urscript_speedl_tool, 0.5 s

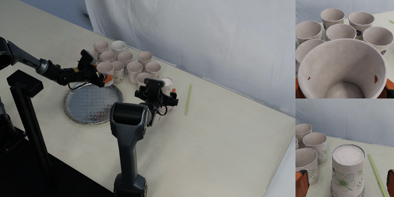R 54 1045 1042, 29 31 91, 95 0 -30, 91. L -177 1071 1164, 70 45 56, 63 0 -78, 66. Camera 1215, 0 72 69, 100 0 0

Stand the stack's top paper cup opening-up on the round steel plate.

speedl(in_tool([-0.001, 0.000, 0.000, 0.00, -0.01, 0.00]), a=5) # right
rq_move(21) # right
speedl(in_tool([-0.002, -0.001, 0.001, 0.00, -0.01, 0.00]), a=5) # left
rq_move(102) # left
